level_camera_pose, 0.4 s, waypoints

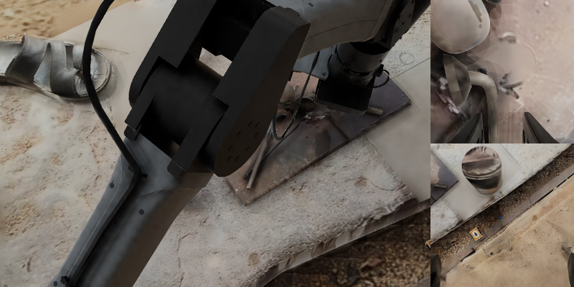R 316 306 224, 9 90 43, 98 -1 -19, 98. L 89 672 436, -11 97 21, 32 -17 93, 32. Camera 701, -11 87 48, 99 13 0
R579577306509590543598499481098 L522668359489597521532483593032

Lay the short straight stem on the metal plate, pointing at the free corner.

L519652354493598520547485587033
